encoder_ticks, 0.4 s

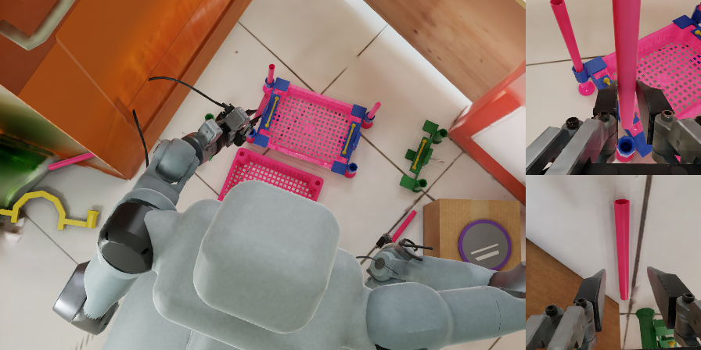R joints -11 35 -101 109 -65 -31 -46, 216 -290 74, 33 -10 -94, 29 96 0, 37. L joints 94 -74 -31 -109 3 21 26, 377 159 192, 70 -38 -60, -49 -87 -1, 15. Camera 1 -3 1792, 15 6 -99, 37 -93 0
1923,2442,894,3289,1309,1695,1529,37,3113,1201,1697,807,2080,2283,2339,15

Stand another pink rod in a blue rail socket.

1923,2442,894,3289,1309,1695,1530,37,3114,1224,1726,842,2065,2239,2301,0
